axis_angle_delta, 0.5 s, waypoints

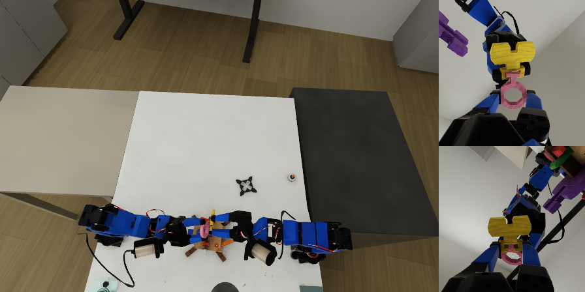R 8 -14 210, 5 100 -2, -78 2 -62, 28. L -8 20 222, -4 -92 39, 76 22 62, 33. Camera -90 -19 824, 47 2 -88, 8 -100 2

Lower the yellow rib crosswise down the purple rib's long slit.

right position: 0.2 0.0 0.1; rotation: -1.00 0.04 0.01 0.3; gripper: 0.0
left position: 0.2 -0.5 0.6; rotation: 1.00 -0.05 0.00 8.2; gripper: 0.0
